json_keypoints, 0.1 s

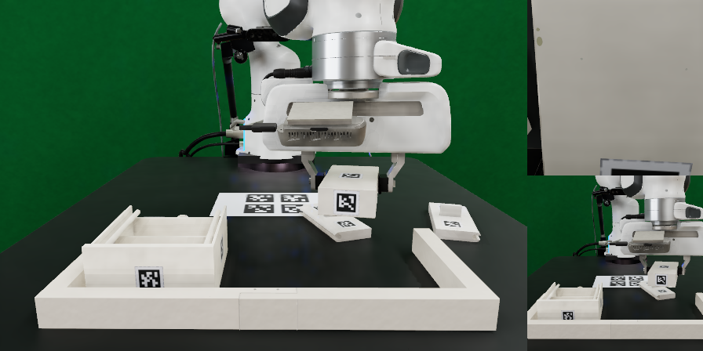R 516 84 95, 1 2 -100, -20 -98 -2, 62. Camera 999 -6 214, -97 -2 -23, -2 100 0
{"arm": {"points": [514.7, 82.3, 214.7, 524.5, 124.4, 95.4, 508.1, 44.0, 94.0]}}

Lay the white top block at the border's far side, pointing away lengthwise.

{"arm": {"points": [557.0, 103.1, 199.0, 556.4, 123.4, 78.9, 556.3, 82.3, 79.0]}}
